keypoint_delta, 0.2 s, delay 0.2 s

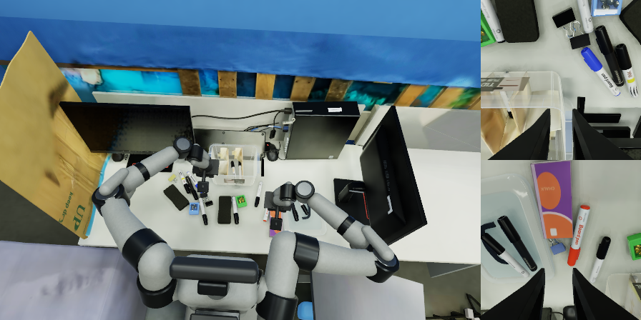R 166 1044 430, 8 99 12, -99 6 15, 24. L -118 1027 565, 1 100 10, -100 1 6, 19. Camera 1202, 2 85 53, 100 -2 0

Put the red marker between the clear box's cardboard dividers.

R430591484540478543535487555 L416500444504498508495499508
